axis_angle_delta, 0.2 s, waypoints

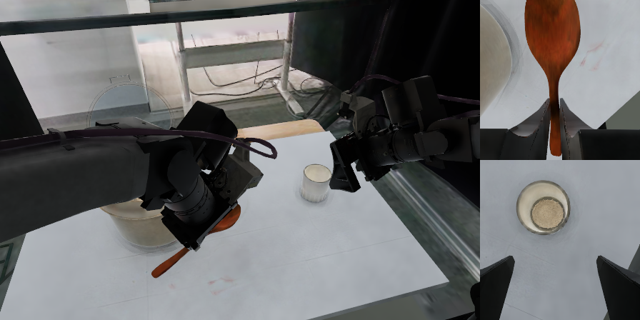R 324 -230 101, 66 31 -68, 41 -91 -1, 87. L 226 102 114, 30 -24 -92, -85 -51 -15, 9. Camera -88 104 552, 74 -18 -65, -24 -97 0

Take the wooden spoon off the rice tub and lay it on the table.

right position: -0.2 0.7 -0.2; rotation: -0.01 -0.02 1.00 2.5
left position: -0.9 -0.1 -3.8; rotation: 0.33 -0.06 0.94 4.2; gripper: 0.0
